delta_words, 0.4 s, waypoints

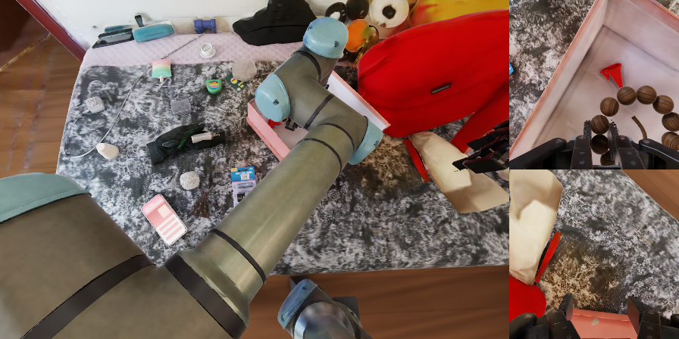R 475 422 148, 3 100 -1, -72 2 -69, 61. L 130 598 315, 0 100 -1, 37 1 93, 20. Camera 713, 2 97 26, 100 -2 0

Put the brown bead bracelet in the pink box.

R open 1 L right 91 down 82 near 76 cw 16 close 20
